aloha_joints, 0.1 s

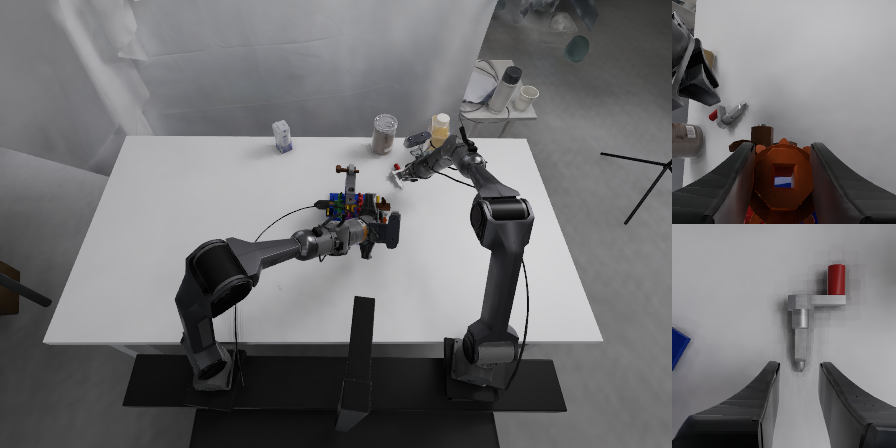R joints 18 129 -100 24 47 -36, 523 -205 73, 35 33 -87, 45 -88 -15, 23. L joints -55 104 -68 58 9 -2, 315 -99 140, 55 -56 -62, -72 5 -69, 29. Camera -173 38 927, 52 -2 -85, -1 -100 2
[-0.964, 1.807, -1.179, 1.010, 0.161, -0.037, 0.28, 0.308, 2.252, -1.739, 0.414, 0.826, -0.627, 0.22]

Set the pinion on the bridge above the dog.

[-0.975, 1.801, -1.209, 1.009, 0.268, -0.255, 0.00, 0.306, 2.251, -1.740, 0.410, 0.817, -0.631, 0.21]
